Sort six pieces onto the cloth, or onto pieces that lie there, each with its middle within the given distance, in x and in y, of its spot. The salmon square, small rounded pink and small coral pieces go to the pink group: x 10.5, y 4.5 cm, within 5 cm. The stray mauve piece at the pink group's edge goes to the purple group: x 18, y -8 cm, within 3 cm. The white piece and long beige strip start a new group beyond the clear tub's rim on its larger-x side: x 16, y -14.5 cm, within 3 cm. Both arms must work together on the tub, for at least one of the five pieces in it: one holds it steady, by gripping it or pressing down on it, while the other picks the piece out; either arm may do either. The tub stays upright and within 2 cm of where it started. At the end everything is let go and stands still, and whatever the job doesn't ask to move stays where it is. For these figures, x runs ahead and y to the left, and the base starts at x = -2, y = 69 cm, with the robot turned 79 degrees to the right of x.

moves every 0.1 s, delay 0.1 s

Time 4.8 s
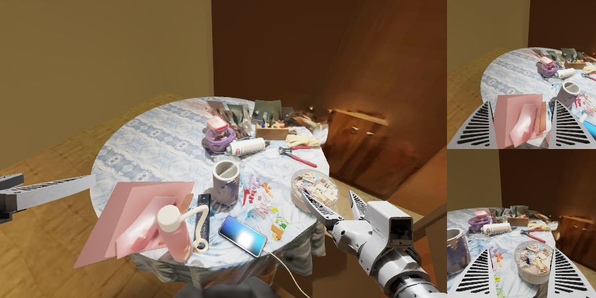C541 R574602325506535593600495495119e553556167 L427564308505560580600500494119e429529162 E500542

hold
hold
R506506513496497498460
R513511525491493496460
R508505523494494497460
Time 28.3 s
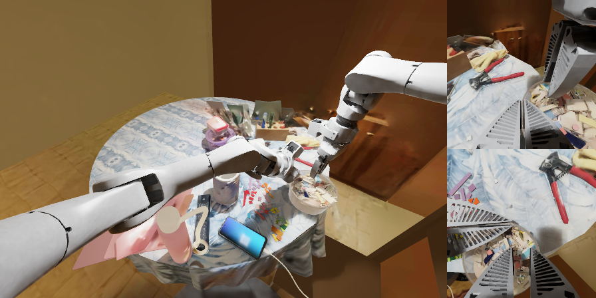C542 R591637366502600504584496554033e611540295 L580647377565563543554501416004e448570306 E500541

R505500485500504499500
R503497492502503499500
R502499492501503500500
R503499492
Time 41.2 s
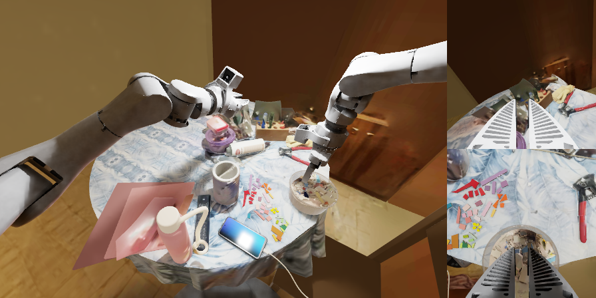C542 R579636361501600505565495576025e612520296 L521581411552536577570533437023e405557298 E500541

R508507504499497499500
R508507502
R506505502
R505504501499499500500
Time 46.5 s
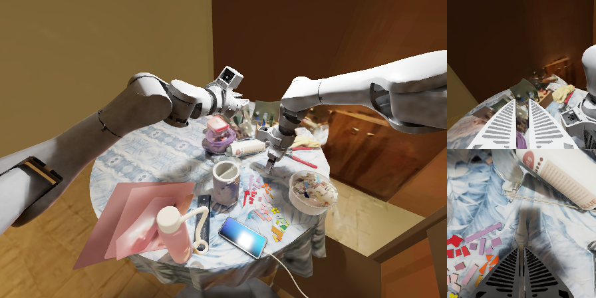C542 R550655387495599510563495578007e582541313 L521581411552535577570534437023e405557298 E500541

R496505500
R496505500
R497505500e500508498
R497504500e501508498
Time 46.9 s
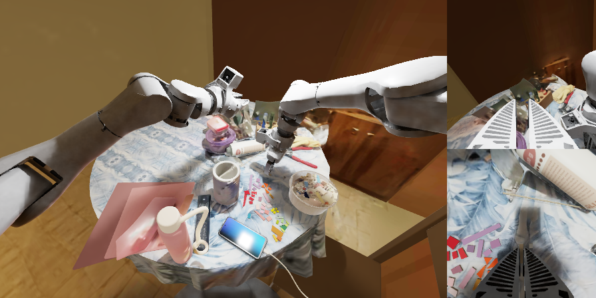C542 R549658388495599511562495578007e581543313 L521581411552535577570534437023e405557298 E500541

R500504497
R500501497
R499499499
hold
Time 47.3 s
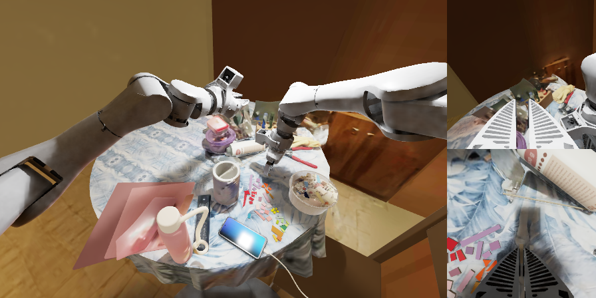C542 R549659388495599510562495578007e580545313 L521581411552535577570534437023e405557298 E500541

R499499499
hold
hold
R500494499500500501520
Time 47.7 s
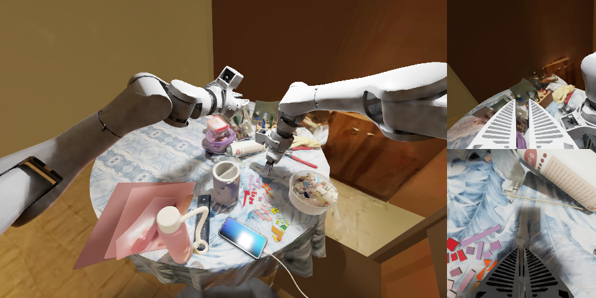C542 R549658388495599510562495578007e581545313 L521581411552535577570534437023e405557298 E500541

R500488499500499501520
R503471498500499500513
R506457496500499499500
R517452485500497498500
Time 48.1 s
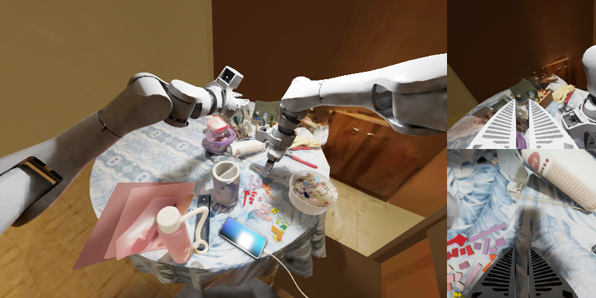C542 R549650385494599509561497579025e586539312 L521581411552536577570534437023e405557298 E500541

R527454476500495497500
R530466474500495498500
R528476477500496498500
R527483477500497498500e530487481
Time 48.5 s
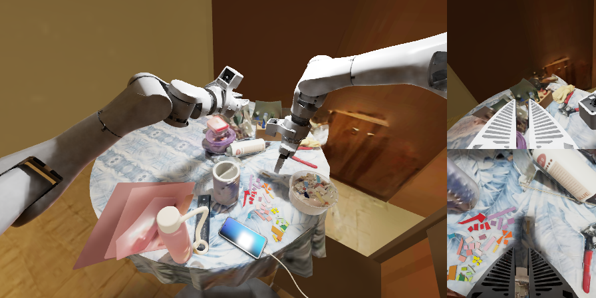C542 R558638374496600507555496584025e598528307 L521581411552536577570534437023e405557298 E500541

R518488486e520493487
R517493483500498499500
R521496477500497499500
R525496474500497498500
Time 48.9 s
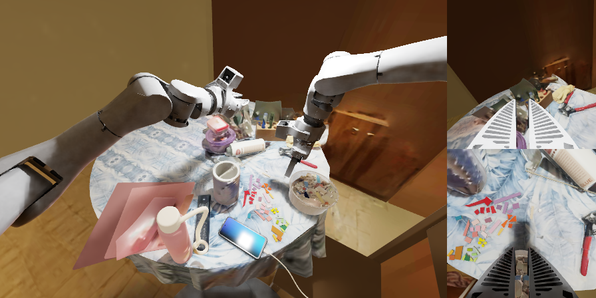C542 R566636365498600505551496586025e606524302 L521581411552536577570534437023e405557298 E500541

R518495484500498499500
R514501489500497499500
R512506489500497499500
R509507488500497499500
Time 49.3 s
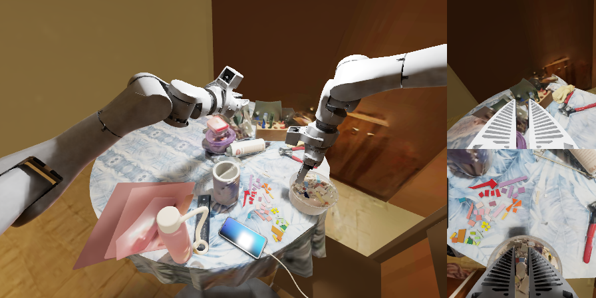C542 R572637358500600504548496588025e612523296 L521581411552536577570534437023e405557298 E500541

R508505491
R507504494500498500500
R506503496
R503502497
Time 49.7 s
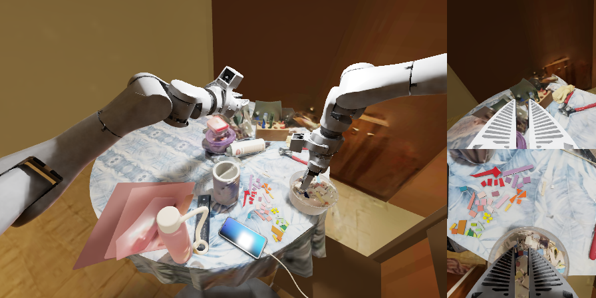C542 R575639355501600504546496589025e614523294 L521581411552536577570534437023e405557298 E500541

R502501497500499500500
R502502500
R500504501
R500505501
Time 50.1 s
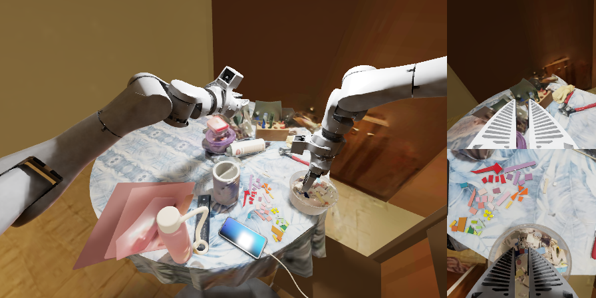C542 R576640354501600504545496589025e614524293 L521581411552536577570534437023e405557298 E500541

R500506500
R500504500
R500502500
hold
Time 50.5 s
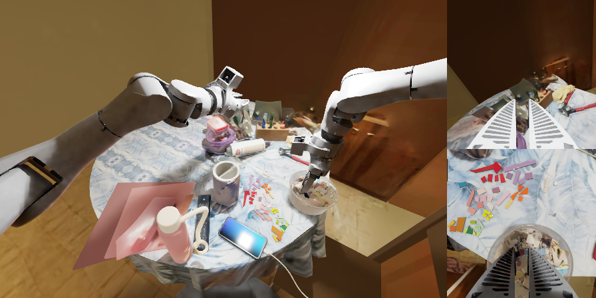C542 R576641354501600504545496589025e614524294 L521581411552536577570534437023e405557298 E500541

hold
R500503501501500500495
R501506500501500500495
R500506498500501500495
R499503498499501500495
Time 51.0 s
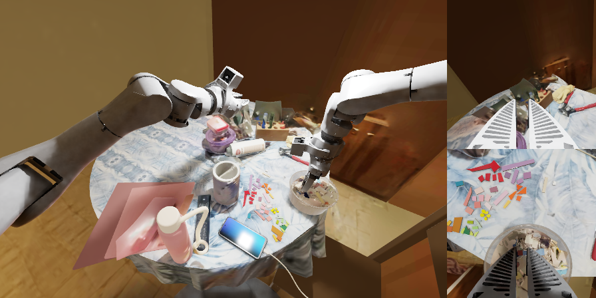C542 R577643355502600505545495589020e614525293 L521581411552536577570534437023e405557298 E500541

R499501498499500500495
R499501498500500500495
R499501498500500500495
R500501498500500500495
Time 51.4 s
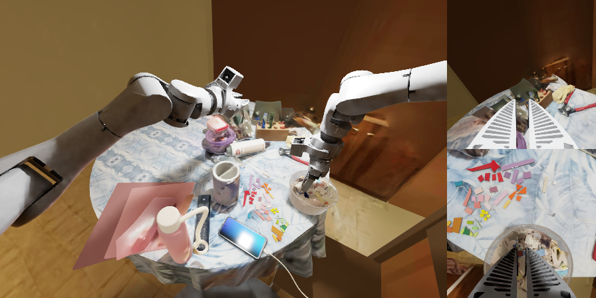C542 R576643355502600505545495589015e614525294 L521580411552535577570534437023e405557298 E500541

R500501498499500500495
R500501498499500500495
R500501498500500500495
R500501498500500500495
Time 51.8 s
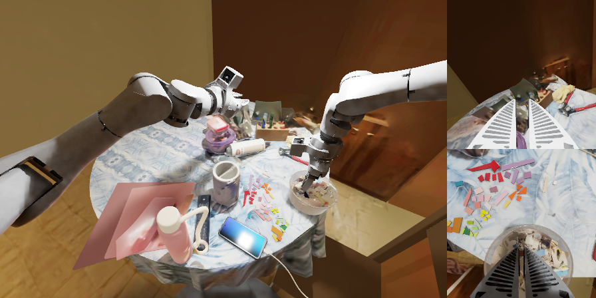C542 R576643355502600505545495589008e614525294 L521580411552535577570534437023e405557298 E500541

R500500498499500500495
R500500498499500500495
R500500498500500500508
R500494499
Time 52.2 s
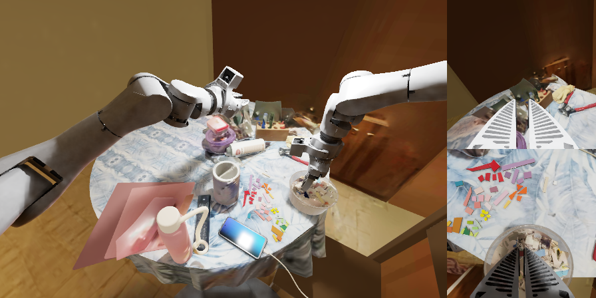C542 R576643355502600505545495589008e614525294 L521580411552535577570534437023e405557298 E500541

R500488499
R490481495500501501500
R481477493501501502500
R472482492
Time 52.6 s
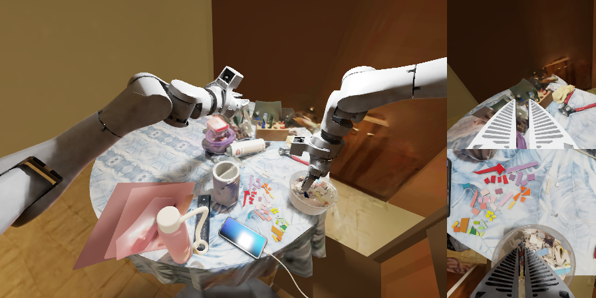C542 R574639352501600504546496589009e615524293 L521580411552535577570534437023e405557298 E500541

R469489490502500502500
R472495489
R472501486501500502500
R469504486
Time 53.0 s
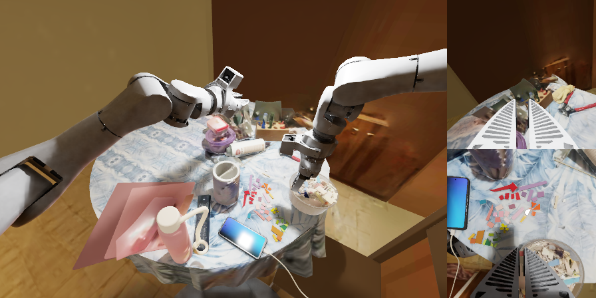C542 R562635348498600507546495589009e614523294 L521580411552535577570534437023e405557298 E500541

R472505486e492500508
R473509487500499501500e491499509
R470512489
R471512491502499502500
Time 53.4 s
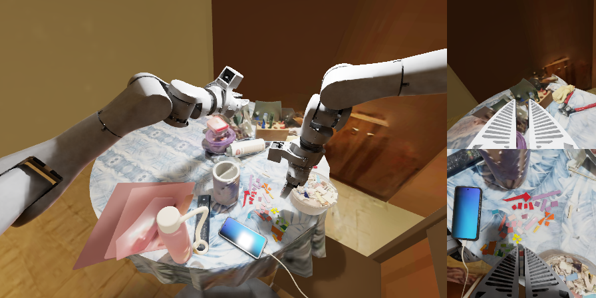C542 R549639342496600507546496588009e611525297 L521580411552535577570534437023e405557298 E500541

R473518490
R474522490501500503500
R475523491
R483521494
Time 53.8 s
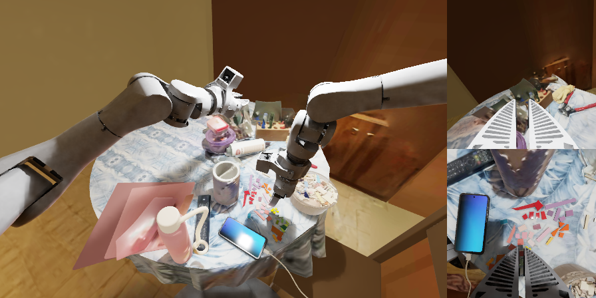C542 R541646339494599508546495589009e608529300 L521580411552535577570534437023e405557298 E500541

R490519498
R494516500
R496514501
R497512500
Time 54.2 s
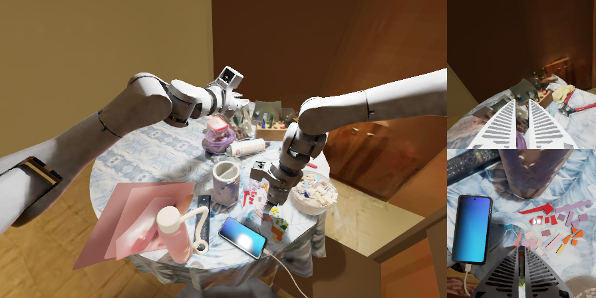C542 R537653337493599508546496589009e606534301 L521580411552535577570534437023e405557298 E500541

R498509501501500501500
R498507502
R499505501
R499505501
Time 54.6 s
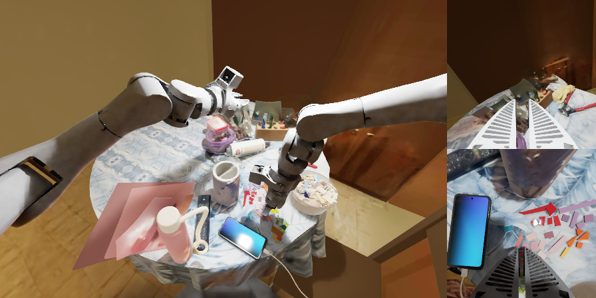C542 R537656337492599509546496589009e606536301 L521580411552535577570534437023e405557298 E500541

R500505502
R500506502
R499505501
R499503501
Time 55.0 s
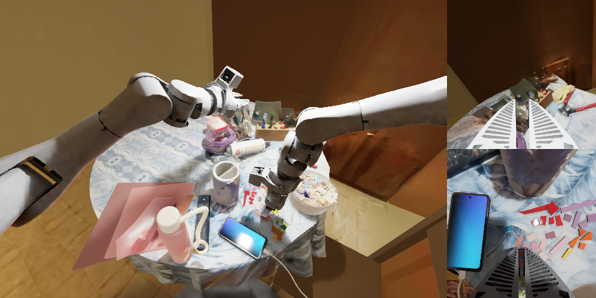C542 R537658337492599509546496589009e606537301 L521580411552535577570534437023e405557298 E500541

R500501502
R500500503
R500500503
R500500502
hold
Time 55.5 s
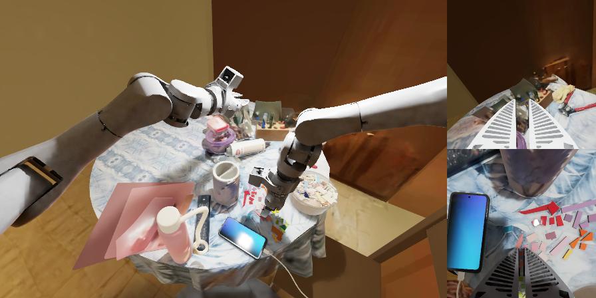C542 R537658337492599509546496589009e605537301 L521580411552535577570534437023e405557298 E500541

hold
R500494501500500500517
R500488500500500500517
R503474501500501500511
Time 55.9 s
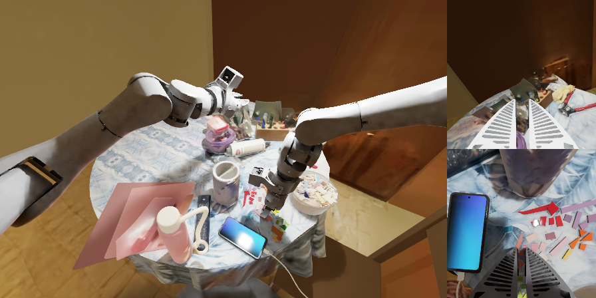C542 R537658337492599509546496589018e606536301 L521580411552535577570534437023e405557298 E500541

R507464504500502499500
R520459510500508498500
R532459513499512498500
R537467515500512498500
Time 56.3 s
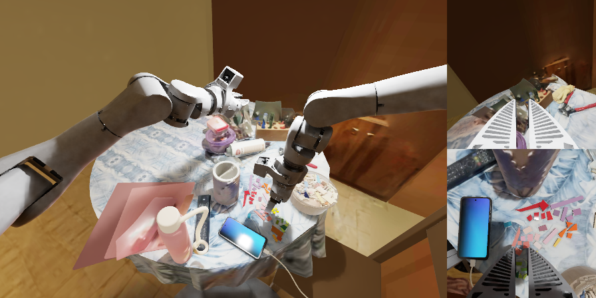C542 R541646337494600507552497585024e608530299 L521580411552535577570534437023e405557298 E500541

R535476515500510498500
R532483512499509498500
R534487510499509499500
R536490510499509499500
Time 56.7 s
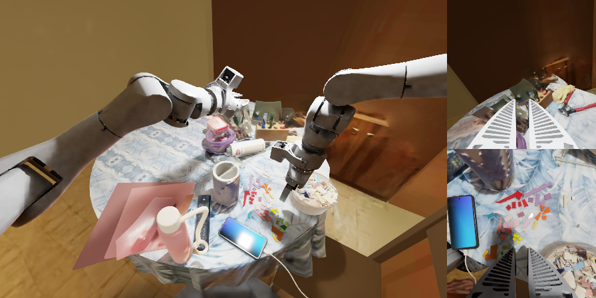C542 R556637343497600507564497576024e614526294 L521580411552535577570534437023e405557298 E500541

R535492510499508498500e507488492
R535495510499509498500e504487494
R532494516500509499500
R529496515500509499500
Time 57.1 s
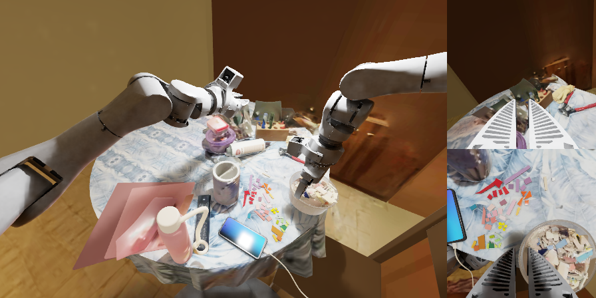C542 R570637347500600505573497568024e616523291 L521580411552535577570534437023e405557298 E500541

R520498507500506499500
R516502503499505499500
R515505503499506499500e498493502
R514507503499506498500e497492503
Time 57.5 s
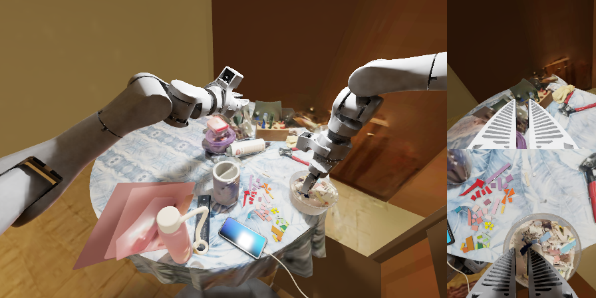C542 R578639348502600503579497561024e617523291 L521580411552535577570534437023e405557298 E500541

R507501509501504499500
R507500508501503500500
R507502503
R505502501500502500500
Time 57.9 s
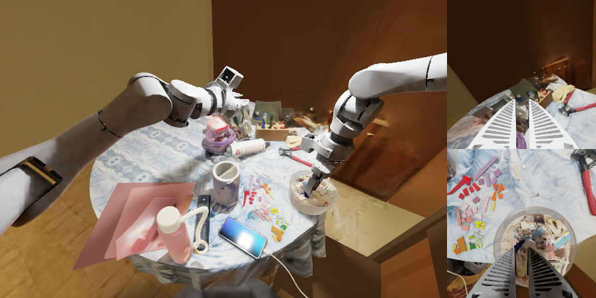C542 R581639351503600504581495558024e616522291 L521580411552535577570534437023e405557298 E500541

R502504500e497493503
R501506499e496493504
R497501505
R496501504
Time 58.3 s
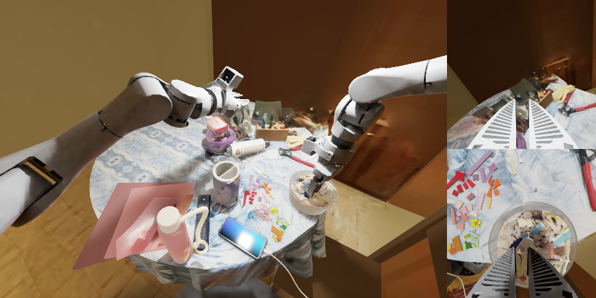C542 R582642350504600503582495557024e616521292 L521580411552535577570534437023e405557298 E500541

R498501501
hold
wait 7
R500502500499500500495
R500504500499501500495
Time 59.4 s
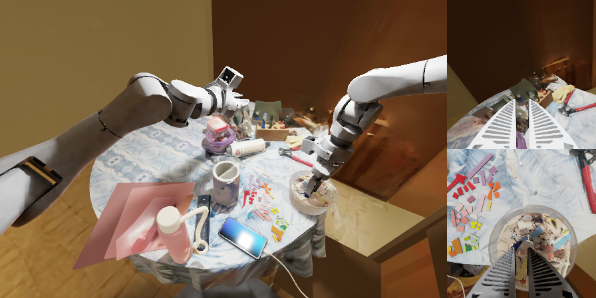C542 R581642351503600503582496557023e615521292 L521580411552535577570534437023e405557298 E500541

R501503501500500500495
R501502501500500500495
R501501501500500499495
R501501501501500499495
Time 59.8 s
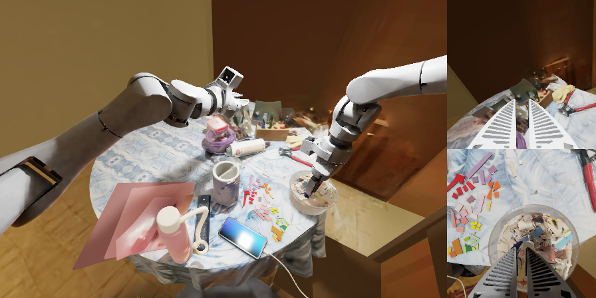C542 R581643351503600502583496556015e615521293 L521580411552535577570534437023e405557298 E500541

R501500500501499500495
R501500500500499500495
R501494500500500500495
R501488500500500499495
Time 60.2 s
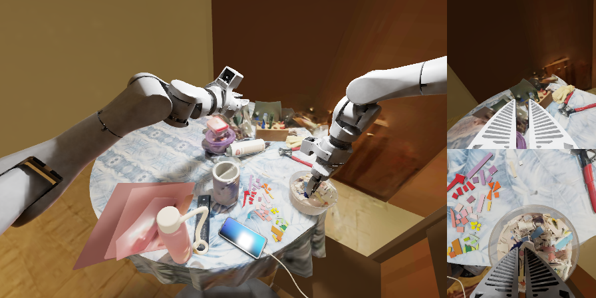C542 R581643351503600503582496557009e615521292 L521580411552535577570534437023e405557298 E500541

R489483497501500500495
R477480495502500500495
R480484497502499500495
R479490498502499500508
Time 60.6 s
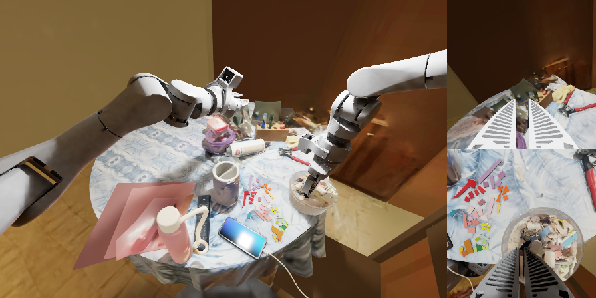C542 R575638348502600504583496556007e615519292 L521580411552535577570534437023e405557298 E500541

R471494495502499501500
R463495495503499501500
R477495499
R477498499
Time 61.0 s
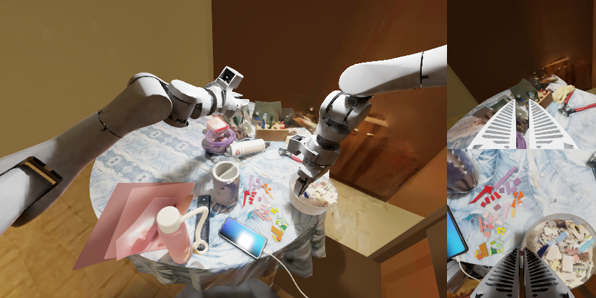C542 R564637345501600505583496556008e613517294 L521580411552535577570534437023e405557298 E500541

R470500497502500501500
R463502494503499501500
R478502496
R477504496
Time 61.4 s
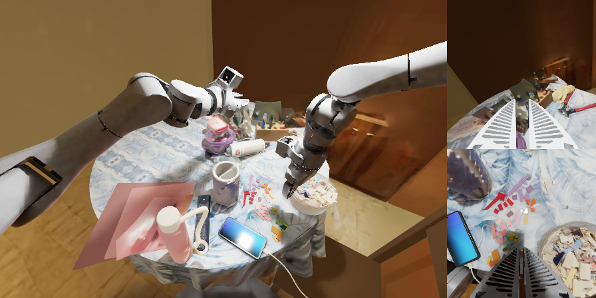C542 R554637343500600507583496556008e611517296 L521580411552535577570534437023e405557298 E500541

R471508494501499501500
R464511491502499501500
R478507494
R479511495501499501500
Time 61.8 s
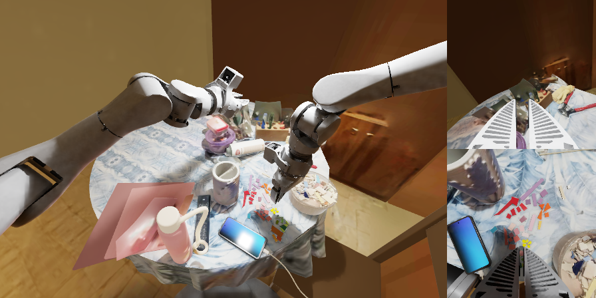C542 R543641340499600509583496556008e607518300 L521580411552535577570534437023e405557298 E500541

R475517495502499501500
R471520492
R480513494e493516507
R488514497501500501500e497517504
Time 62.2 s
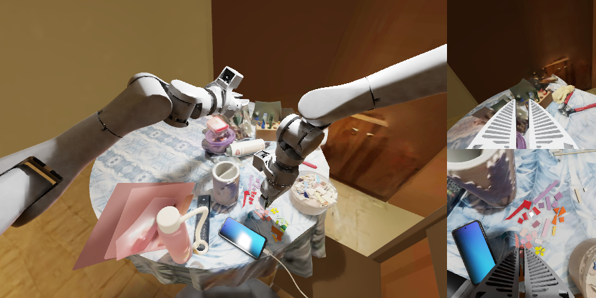C542 R535646338498599511583495556008e604522303 L521580411552535577570534437023e405557298 E500541

R494519497
R495519498
R496516499
R497512500
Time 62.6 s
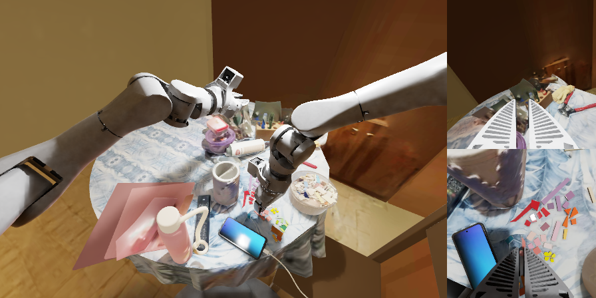C542 R531653337497599511583496556008e602527304 L521580411552535577570534437023e405557298 E500541

R498510500
R499508501
R499506501
R500506502
